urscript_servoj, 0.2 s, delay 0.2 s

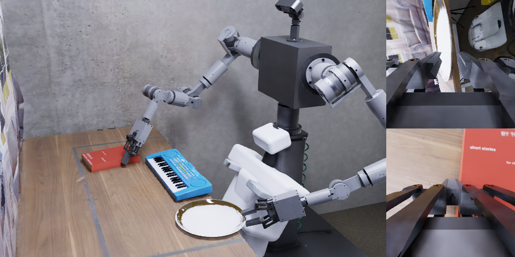R joints 139 -83 -95 -66 14 77 7, 678 -204 32, 54 15 -83, 28 -96 1, 0. L joints 126 86 -84 -100 13 -8 70, 360 425 19, 85 -40 -36, -32 15 -93, 33. Camera 1032 1670 878, -33 -88 -34, -94 35 0
servoj([2.4261, -1.4453, -1.6584, -1.1433, 0.2398, 1.3377, 0.1146]) # right
rq_move(255) # right
servoj([2.1966, 1.5002, -1.4651, -1.7523, 0.2206, -0.1469, 1.2284]) # left
rq_move(141) # left

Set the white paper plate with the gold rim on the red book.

servoj([2.4056, -1.3631, -1.6242, -1.1820, 0.3759, 1.3706, -0.0313]) # right
servoj([2.1546, 1.5031, -1.4579, -1.7319, 0.2206, -0.1257, 1.2284]) # left
rq_move(181) # left
